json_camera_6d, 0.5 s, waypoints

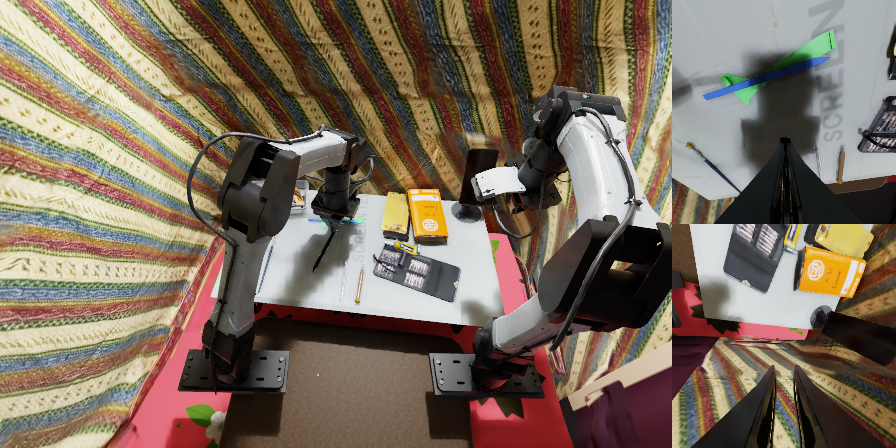R 355 -38 710, 5 47 88, -12 -87 47, 21. L -3 8 889, -3 69 73, 93 28 -23, 6. Camera 746, 0 -64 -77
{"right": {"position": [0.355, -0.038, 0.710], "rotation": [-0.991, 0.130, -0.013, -0.121, -0.872, 0.474], "gripper": 0.021}, "left": {"position": [-0.003, 0.008, 0.889], "rotation": [0.358, -0.672, 0.648, 0.933, 0.279, -0.226], "gripper": 0.006}}

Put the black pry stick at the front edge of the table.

{"right": {"position": [0.355, -0.038, 0.710], "rotation": [-0.991, 0.130, -0.015, -0.121, -0.872, 0.474], "gripper": 0.021}, "left": {"position": [-0.052, 0.021, 0.878], "rotation": [0.207, -0.752, 0.626, 0.978, 0.165, -0.125], "gripper": 0.000}}
